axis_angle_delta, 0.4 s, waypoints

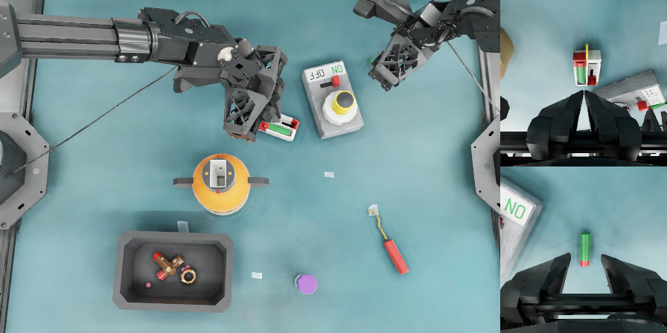R 200 -234 35, 12 12 -98, 74 -67 1, 40. L 87 -18 69, -16 -40 -90, 93 -37 0, 0. Camera -151 35 781, 20 -2 -98, 0 -100 2

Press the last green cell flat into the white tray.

right position: 0.0 -0.2 -2.1; rotation: 0.18 0.04 -0.98 0.8; gripper: 4.0
left position: 0.0 0.0 0.0
